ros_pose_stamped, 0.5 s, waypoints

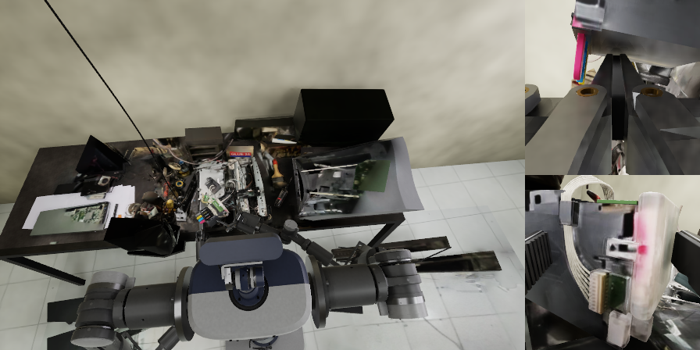R 444 148 129, 46 88 7, 86 -47 19, 75. L 403 231 119, 99 11 -4, 0 -30 -95, 0. Camera -122 -37 1300, 54 -3 -84, -9 -100 -3
right_pose: {position: {x: 0.4442, y: 0.1482, z: 0.1286}, orientation: {x: -0.546, y: -0.407, z: -0.660, w: 0.316}}
right_gripper: {position: 0.0748}
left_pose: {position: {x: 0.4030, y: 0.2311, z: 0.1194}, orientation: {x: -0.603, y: 0.394, z: -0.536, w: 0.439}}
left_gripper: {position: 0.0000}

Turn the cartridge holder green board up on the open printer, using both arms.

right_pose: {position: {x: 0.4448, y: 0.1440, z: 0.1286}, orientation: {x: -0.548, y: -0.406, z: -0.658, w: 0.319}}
right_gripper: {position: 0.0743}
left_pose: {position: {x: 0.3996, y: 0.2335, z: 0.1173}, orientation: {x: -0.605, y: 0.398, z: -0.534, w: 0.437}}
